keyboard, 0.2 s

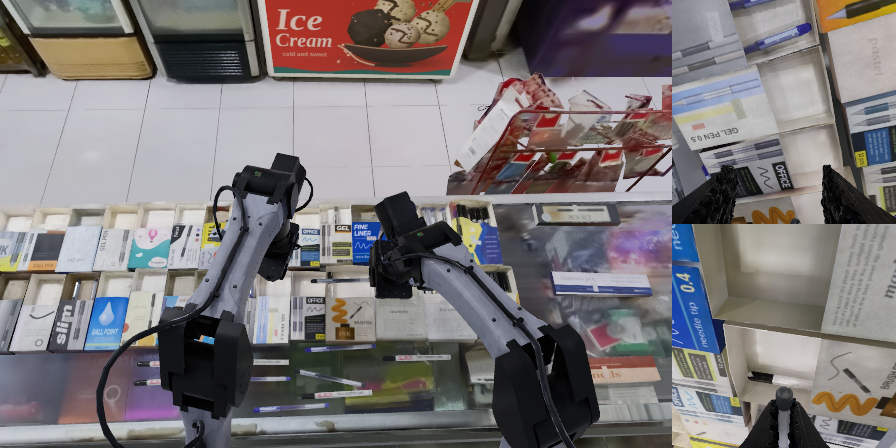R 86 839 338, -26 95 16, 2 17 -98, 8. L -104 803 347, -8 100 -5, 27 7 96, 44. Camera 934, 1 88 48, 100 -1 0

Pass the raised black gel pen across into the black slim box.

R> x8 L> d22 s1 q4
